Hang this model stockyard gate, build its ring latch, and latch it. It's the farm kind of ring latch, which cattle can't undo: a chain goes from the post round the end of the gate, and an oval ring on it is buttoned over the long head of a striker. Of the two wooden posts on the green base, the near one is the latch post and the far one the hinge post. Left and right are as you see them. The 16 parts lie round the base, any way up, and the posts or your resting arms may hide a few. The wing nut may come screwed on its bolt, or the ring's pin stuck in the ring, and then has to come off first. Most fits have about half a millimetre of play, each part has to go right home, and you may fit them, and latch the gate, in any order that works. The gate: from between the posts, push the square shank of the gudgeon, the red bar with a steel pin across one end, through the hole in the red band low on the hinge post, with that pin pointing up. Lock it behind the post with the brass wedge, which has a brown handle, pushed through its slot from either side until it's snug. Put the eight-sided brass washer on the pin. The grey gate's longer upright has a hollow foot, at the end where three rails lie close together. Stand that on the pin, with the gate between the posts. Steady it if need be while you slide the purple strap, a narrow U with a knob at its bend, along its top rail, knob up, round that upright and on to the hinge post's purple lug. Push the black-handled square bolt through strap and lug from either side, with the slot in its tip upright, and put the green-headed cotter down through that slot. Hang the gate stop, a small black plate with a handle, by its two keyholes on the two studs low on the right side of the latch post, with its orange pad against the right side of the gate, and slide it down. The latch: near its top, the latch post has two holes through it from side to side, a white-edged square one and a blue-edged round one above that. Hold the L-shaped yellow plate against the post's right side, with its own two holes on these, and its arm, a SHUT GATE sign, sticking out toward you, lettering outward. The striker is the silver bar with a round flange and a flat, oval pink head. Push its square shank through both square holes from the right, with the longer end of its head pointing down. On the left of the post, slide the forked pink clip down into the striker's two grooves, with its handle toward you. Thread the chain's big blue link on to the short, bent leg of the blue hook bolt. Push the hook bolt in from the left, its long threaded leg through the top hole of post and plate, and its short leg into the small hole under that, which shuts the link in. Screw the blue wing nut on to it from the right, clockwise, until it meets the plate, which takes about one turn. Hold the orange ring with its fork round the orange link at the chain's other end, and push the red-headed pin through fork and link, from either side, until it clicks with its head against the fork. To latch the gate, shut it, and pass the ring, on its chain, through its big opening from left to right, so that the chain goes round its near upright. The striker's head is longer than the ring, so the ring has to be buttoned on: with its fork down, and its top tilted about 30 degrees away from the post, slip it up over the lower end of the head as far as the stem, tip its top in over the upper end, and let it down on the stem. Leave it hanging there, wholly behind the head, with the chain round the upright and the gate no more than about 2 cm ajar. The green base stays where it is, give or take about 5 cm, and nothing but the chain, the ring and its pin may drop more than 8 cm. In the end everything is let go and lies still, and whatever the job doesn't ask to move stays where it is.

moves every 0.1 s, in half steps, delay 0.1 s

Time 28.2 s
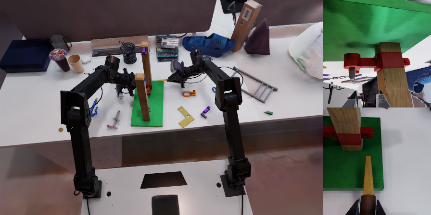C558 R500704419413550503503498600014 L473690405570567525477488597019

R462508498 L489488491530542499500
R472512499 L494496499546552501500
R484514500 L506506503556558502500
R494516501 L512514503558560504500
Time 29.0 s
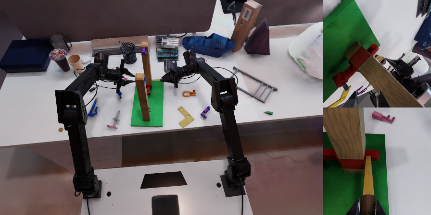C558 R493703418412547502501498600014 L466687410577557529528428564019

R500508502 L520524502563552509500
L522522502568552507500
L524520501570550507500
L524526499567550509500
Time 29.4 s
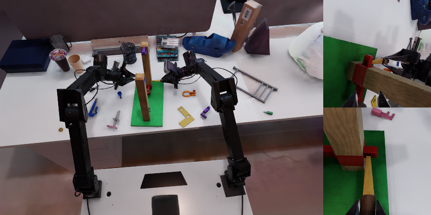C558 R493704418412548502502499600014 L465690413580550532548414516019

L525528497567548511500
L525528497569546511500
L529528495571546512500
L531534493571544512500
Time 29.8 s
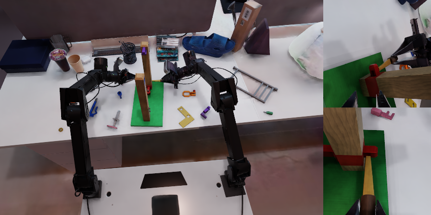C558 R493704418412548502502499600014 L464695416583544534555425464019

L533538489561540509500
L536536488553536508500
L536534486534526504500
L538532482518520500500
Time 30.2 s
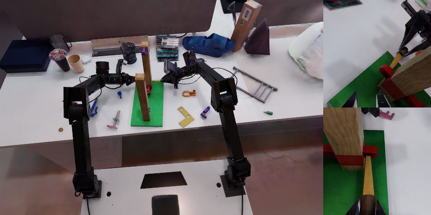C558 R493704418412548502502499600014 L465701418585539535551452429019

L534524480504516496500
L529518477497512494500
L525514476493510493500
L523514476491510493500
